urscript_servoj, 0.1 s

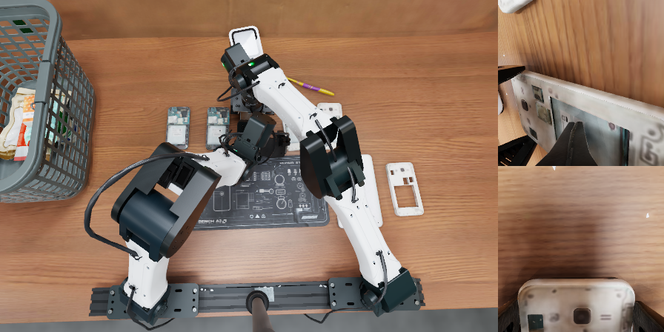R joints 31 154 137 -63 8 33, 496 9 14, 25 -1 -97, -5 -100 0, 69. L joints -34 121 59 14 -17 70, 424 9 16, 69 -15 -70, -70 8 -71, 0. Camera 63 32 783, 32 -1 -95, -3 -100 0
servoj([0.5326, 2.6945, 2.3982, -1.1030, 0.1395, 0.5805]) # right
rq_move(84) # right
servoj([-0.5981, 2.1160, 1.0347, 0.2476, -0.2964, 1.2177]) # left
rq_move(255) # left

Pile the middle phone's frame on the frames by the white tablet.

servoj([0.5341, 2.6599, 2.4777, -1.1642, 0.1461, 0.5877]) # right
rq_move(111) # right
servoj([-0.5977, 2.1243, 1.0270, 0.2275, -0.2878, 1.2221]) # left
